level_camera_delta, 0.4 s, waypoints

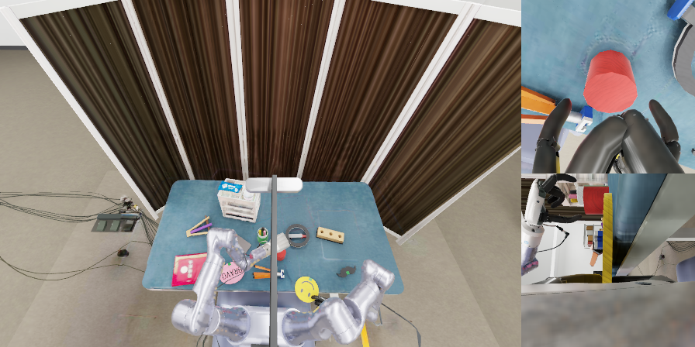R 260 1285 199, -80 1 60, 1 100 0, 6, tips -11 100 105, -30 104 136, -31 74 86, -43 74 67, -58 71 57. L 104 1204 417, 11 97 -21, 87 1 49, 80, tips 26 80 135, 44 145 145, 34 77 77, 47 83 63, 62 81 51. Camera 1289, 0 79 62, 100 0 0

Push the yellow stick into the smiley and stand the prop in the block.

R500486500500502500494 L500499500500498501505t500501500i500499500
